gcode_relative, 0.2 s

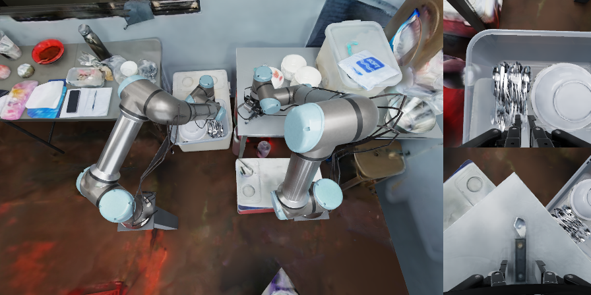R 482 -195 27, 0 0 -100, 70 71 0, 42. L 630 49 -184, 0 0 -100, -9 100 0, 12. Camera -142 7 1076, 38 -1 -92, -6 -100 -1

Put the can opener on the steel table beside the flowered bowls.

T1 G91 G1 X-0.1 Y0.4 Z-3.1 A0.0 B0.0 C0.0 S38.4
T2 G91 G1 X0.0 Y0.0 Z0.0 A0.0 B0.0 C0.0 S11.5
